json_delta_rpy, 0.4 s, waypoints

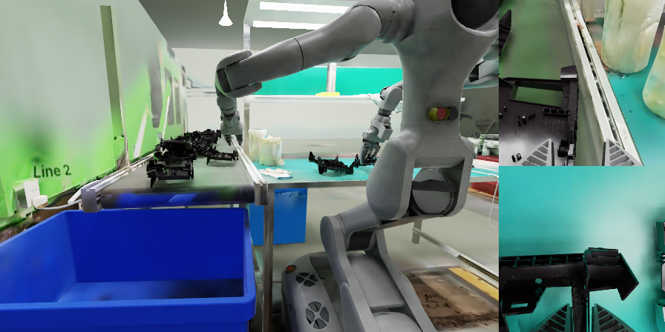R 521 -162 29, 23 16 -96, 11 98 19, 16. L 618 483 122, 77 -14 -63, -17 -99 1, 40. Camera -617 553 242, 98 -11 -19, -12 -99 0

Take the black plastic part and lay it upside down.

{"right": {"position": {"x": 4.4, "y": -0.5, "z": 3.3}, "rotation": {"roll": 0.1, "pitch": -0.5, "yaw": -0.2}, "grip": 0.00}, "left": {"position": {"x": 1.3, "y": 5.6, "z": 0.1}, "rotation": {"roll": 0.8, "pitch": -0.1, "yaw": 0.7}}}
